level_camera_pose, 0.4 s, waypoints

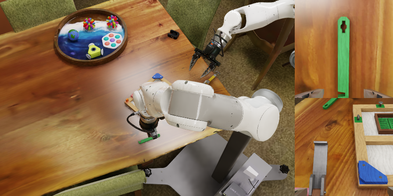R 239 1082 793, -58 53 -62, -73 0 68, 63. L 1 1110 486, 0 100 0, 36 0 -93, 32. Camera 1204, 0 86 51, 100 0 0
R560770448442553438427500568063 L500778372500600500536500407032

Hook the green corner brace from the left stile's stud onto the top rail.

R560770448442553438427500568064 L502798373500600500537500407032
